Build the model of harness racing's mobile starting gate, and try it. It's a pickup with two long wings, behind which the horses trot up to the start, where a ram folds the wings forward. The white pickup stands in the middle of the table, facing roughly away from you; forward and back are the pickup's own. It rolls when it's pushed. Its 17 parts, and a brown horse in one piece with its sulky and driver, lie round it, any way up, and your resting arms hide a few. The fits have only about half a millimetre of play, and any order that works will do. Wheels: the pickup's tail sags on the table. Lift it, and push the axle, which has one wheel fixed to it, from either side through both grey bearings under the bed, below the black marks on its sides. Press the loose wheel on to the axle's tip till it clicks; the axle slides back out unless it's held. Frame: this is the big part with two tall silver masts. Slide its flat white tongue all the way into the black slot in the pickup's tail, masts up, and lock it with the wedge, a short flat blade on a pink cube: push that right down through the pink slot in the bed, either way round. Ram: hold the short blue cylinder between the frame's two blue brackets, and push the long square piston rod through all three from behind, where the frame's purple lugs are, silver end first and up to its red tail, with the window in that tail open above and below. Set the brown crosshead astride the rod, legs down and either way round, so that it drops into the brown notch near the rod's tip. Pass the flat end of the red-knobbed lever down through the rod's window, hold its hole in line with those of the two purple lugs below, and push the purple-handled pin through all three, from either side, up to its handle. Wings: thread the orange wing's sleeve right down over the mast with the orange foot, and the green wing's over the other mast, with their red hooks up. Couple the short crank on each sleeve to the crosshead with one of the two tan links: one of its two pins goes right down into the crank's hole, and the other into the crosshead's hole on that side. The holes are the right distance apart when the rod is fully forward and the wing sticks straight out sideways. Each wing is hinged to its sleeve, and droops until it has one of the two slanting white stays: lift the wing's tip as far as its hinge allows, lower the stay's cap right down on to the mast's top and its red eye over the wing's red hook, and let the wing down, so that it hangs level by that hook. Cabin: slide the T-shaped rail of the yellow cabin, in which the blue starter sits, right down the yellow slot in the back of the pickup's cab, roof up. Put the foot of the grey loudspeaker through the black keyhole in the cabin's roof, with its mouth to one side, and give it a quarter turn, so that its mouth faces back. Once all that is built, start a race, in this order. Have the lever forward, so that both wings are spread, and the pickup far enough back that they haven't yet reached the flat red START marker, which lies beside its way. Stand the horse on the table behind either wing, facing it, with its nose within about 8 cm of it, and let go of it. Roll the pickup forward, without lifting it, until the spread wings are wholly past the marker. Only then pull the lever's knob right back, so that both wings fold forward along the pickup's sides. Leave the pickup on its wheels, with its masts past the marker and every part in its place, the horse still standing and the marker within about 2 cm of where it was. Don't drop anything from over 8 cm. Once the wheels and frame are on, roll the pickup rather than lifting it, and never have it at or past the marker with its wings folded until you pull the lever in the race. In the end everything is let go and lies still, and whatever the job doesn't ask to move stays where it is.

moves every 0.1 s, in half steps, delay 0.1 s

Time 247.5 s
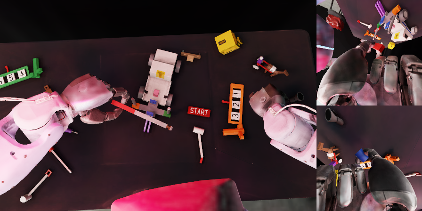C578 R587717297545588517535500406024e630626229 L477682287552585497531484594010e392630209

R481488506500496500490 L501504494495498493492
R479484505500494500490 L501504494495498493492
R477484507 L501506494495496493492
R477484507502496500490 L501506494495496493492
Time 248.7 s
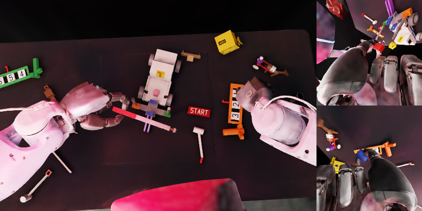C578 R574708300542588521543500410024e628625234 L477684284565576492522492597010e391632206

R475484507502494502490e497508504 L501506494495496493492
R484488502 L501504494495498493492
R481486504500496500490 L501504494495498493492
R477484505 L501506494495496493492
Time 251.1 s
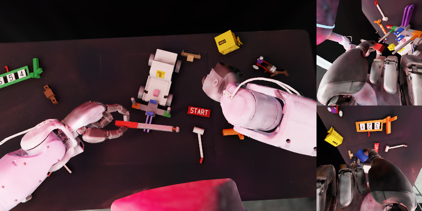C578 R547689305535589529561502421023e618622247 L479690277584552487506515599010e391635202

R477484503500494500490 L501504494493494493492
R475484503500494500490 L501506494493496493492
R477484503500494500490 L501506494493496495492
R477484503500494500490 L501506494493496495492
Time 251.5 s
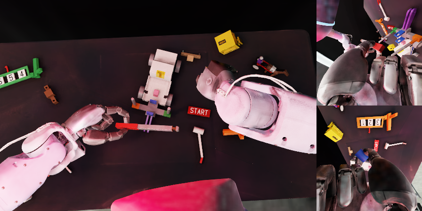C578 R542686305534589531564502423023e616621249 L479691276587548487503520598010e391636201

R477484503500494500490 L501506494493494495492
R480488501e488480511 L501504496495496495492
R480486501500496500490e487478510 L501506496495496495492
R477484503502494500490 L501506494495496495492
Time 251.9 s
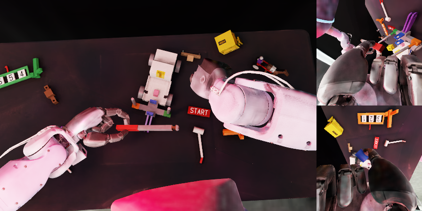C578 R537683306533589532567502425023e613619251 L479692275589544488501525597010e391636201

R478484501500494502490 L503504492493496495492
R476484501500494502490 L501504494493494493492
R475484503500494500490 L501506494493494493492
R476484501500492500490 L501506494493496495492
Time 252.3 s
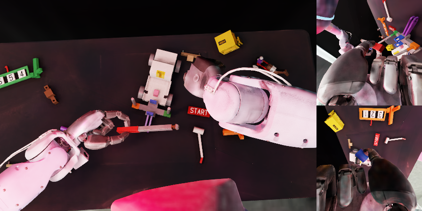C578 R533680306531589533570502428023e611616253 L479693274591540489498530595010e391637200

R482486502 L501504496494496497492
R482486502502494500490e485480508 L501506494495496495492
R478484499500494500490e483476510 L501506494493496495492
R476484501500494500490 L501506494493496495492
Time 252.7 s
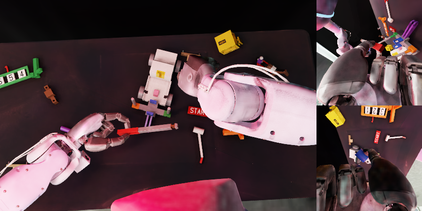C578 R528676306530589535573503432023e608614255 L479694273593536490496534594010e391637200

R476484501500492500490 L501506494493494495492
R476484499500492500490 L501506494493494495492
R476484501502494500490 L501506494493496495492
R480486501500494500490 L501504494493496495492
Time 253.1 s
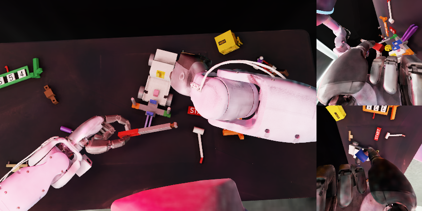C578 R523673306528589537576503435023e605611257 L480695271594532492494540592010e391637199

R480486499500494498490 L501508490489492492492
R478486499500492498490 L502512488483490490492
R478488499500492500490 L502512488483490490492
R476490499502492500490e483480506 L502514484479488489492
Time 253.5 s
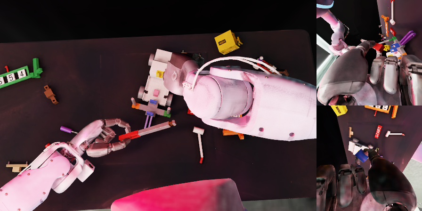C578 R519671306527589538580502439023e602609259 L480697270597525495492548587010e391638198

R474492499502492500490e481478506 L503518480476484487492
R476500499500492500490 L503520480474484486492
R476508497500490500490 L503520480474484486492
R478514495500490500490 L503518480474484486492
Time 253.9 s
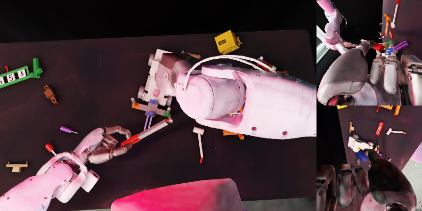C578 R514670306524588540583502444023e598606260 L480700266599515502488564576010e391639196

R482520496500492498490 L505518480473484488492
R484522498500494498490 L505520480471484488492
R484522498500494500490 L503520480471484488492
R484524496500494500490 L503518480471484488492
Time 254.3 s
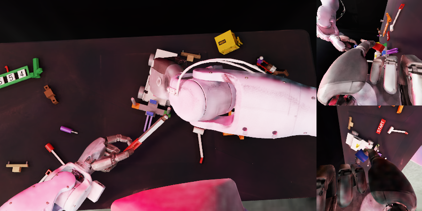C578 R510674305523588541586502449023e595607262 L481704263599507512487580559010e391640194

R486524496500494500490 L503518480471484488492
R486522496500494500490 L503520478471484490492
R486524496500494498490 L503520478471484490492
R486524496500492498490 L503518480471484490492
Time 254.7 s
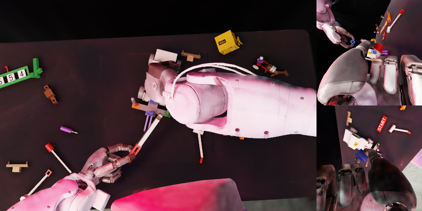C578 R507679305521588542588501453023e593609263 L481708259597502524488592539010e391640193

R487524494500492500490 L503518480471484490492
R487524494502492500490 L505518480471486490492
R487524494502494500490 L505520480471486490492
R489524494500494498490 L504522484471486490492
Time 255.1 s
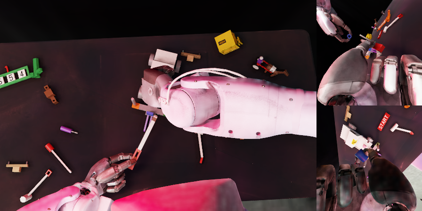C578 R504684304519588544591501458023e590611265 L482712255594502534492598516010e391641192

R489522494500492498490 L504522486473488490492
R487522494500492500490 L505522495481492493492
R487524492500492500490 L506526503486494496492
R489524492500492498490 L504514503494496497492
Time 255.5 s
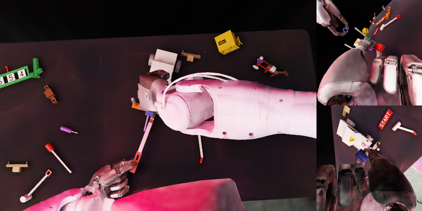C578 R501689302518587545593501463023e588613266 L482718254591503541498600499010e392643192

R489524492500492498490
R489524492500492498490
R489524490500492498490
R489524490500490498490
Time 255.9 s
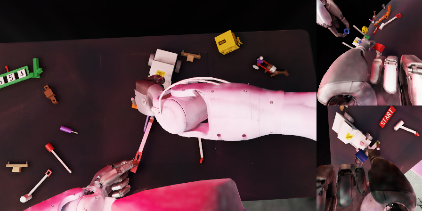C578 R499694301516587546595499468023e585615267 L483719254591503542498600497010e392644192

R491524491500492500490
R495514493
R495512495502496498490
R493516495502494498490
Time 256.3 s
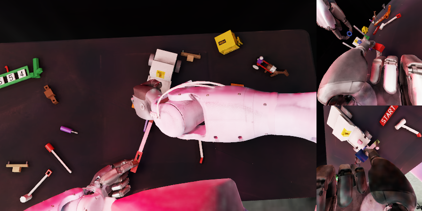C578 R497698299515587547596499473023e583616267 L483719254591503542498600497010e392644192

R495516495500494500490
R497514496
R497514496500496498490e488494502
R495512495e486492502
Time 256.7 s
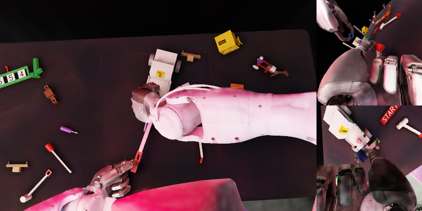C578 R496701298514587548597498476023e582617268 L483719254591503542498600497010e392644192

R494510497500496500490
R496510497
R498510498
R498510498
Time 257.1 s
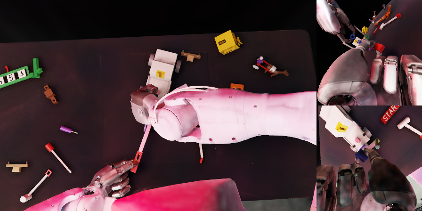C578 R496703298513587548597498478023e580617268 L483719254591503542498600497010e392644192

R498508500
R498508500502498500490e490492501
R498508500e490490501
R498504500
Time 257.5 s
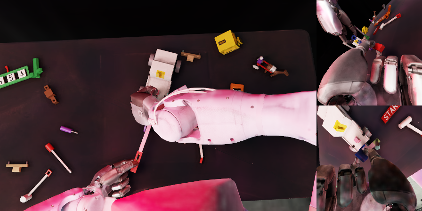C578 R495705297513586549598498479023e578617268 L483719254591503542498600497010e392644192

R500504500
R500506498
R498508498500498500490
R498506500
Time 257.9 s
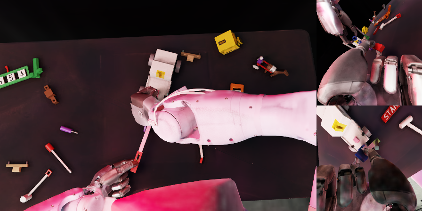C578 R495706297513586549598498479023e578617269 L483719254591503542498600497010e392644192

R498506500
R498508500
R500508500
R500506500e492492501
